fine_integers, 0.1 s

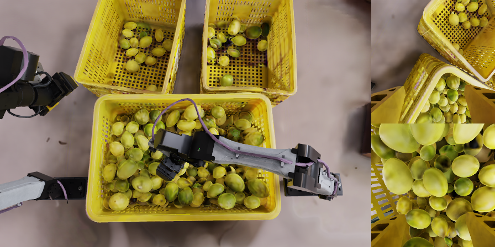R 81 63 274, -21 44 -87, 79 -44 -42, 70. L 279 361 423, 34 -13 -93, 53 -79 30, 69. Camera 43 10 1070, 22 -1 -98, -1 -100 1
8119,6288,27426,-23067,-12615,-331,7026,27851,36067,42284,27409,8747,4160,6875

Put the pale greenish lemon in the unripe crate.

8119,6378,26776,-23168,-12673,-324,7051,27838,36059,42283,27413,8745,4150,6908
